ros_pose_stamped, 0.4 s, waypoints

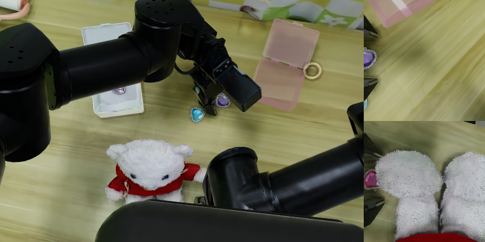R 96 -22 12, -3 15 -99, 97 26 1, 57. L 352 -36 16, -31 -32 -90, -71 70 0, 57. Camera 157 29 920, 15 2 -99, 12 -99 0
right_pose: {position: {x: 0.0958, y: -0.0221, z: 0.0122}, orientation: {x: -0.606, y: -0.792, z: -0.048, w: 0.059}}
right_gripper: {position: 0.0573}
left_pose: {position: {x: 0.3517, y: -0.0363, z: 0.0157}, orientation: {x: 0.375, y: -0.899, z: 0.089, w: 0.208}}
left_gripper: {position: 0.0569}

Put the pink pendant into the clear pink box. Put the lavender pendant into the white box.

right_pose: {position: {x: 0.0942, y: -0.0220, z: 0.0118}, orientation: {x: -0.606, y: -0.792, z: -0.047, w: 0.060}}
right_gripper: {position: 0.0575}
left_pose: {position: {x: 0.3507, y: -0.0355, z: 0.0144}, orientation: {x: 0.372, y: -0.901, z: 0.088, w: 0.206}}
left_gripper: {position: 0.0580}
